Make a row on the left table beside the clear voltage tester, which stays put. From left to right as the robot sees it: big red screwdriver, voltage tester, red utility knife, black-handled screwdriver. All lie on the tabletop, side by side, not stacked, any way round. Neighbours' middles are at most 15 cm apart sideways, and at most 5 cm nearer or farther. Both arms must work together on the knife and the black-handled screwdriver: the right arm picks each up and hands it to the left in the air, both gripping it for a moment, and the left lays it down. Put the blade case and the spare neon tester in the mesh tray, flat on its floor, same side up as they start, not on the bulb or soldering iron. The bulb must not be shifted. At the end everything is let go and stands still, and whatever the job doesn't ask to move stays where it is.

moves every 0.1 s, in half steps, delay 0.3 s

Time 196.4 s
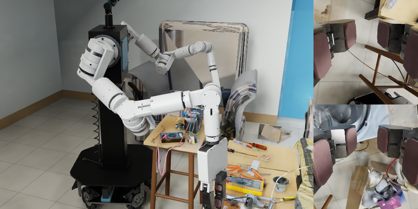C520 R550705521508599493436500423046e468618558 L602701768517590460484462409040e514628849 E500539

hold
hold
hold
hold
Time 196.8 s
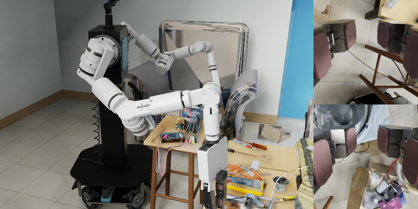C520 R551704521509599493436500423046e468618558 L602701768517590460484462409040e514628849 E500539

hold
hold
hold
hold
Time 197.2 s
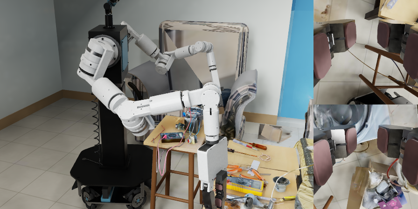C520 R550704521509599493436500423045e468618558 L602701768517590460484462409040e514628849 E500539

hold
hold
hold
hold
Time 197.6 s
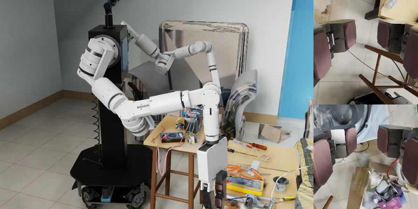C520 R550704521509599493436500423045e467618558 L602701768517590460484462409040e514628849 E500539

hold
hold
hold
hold
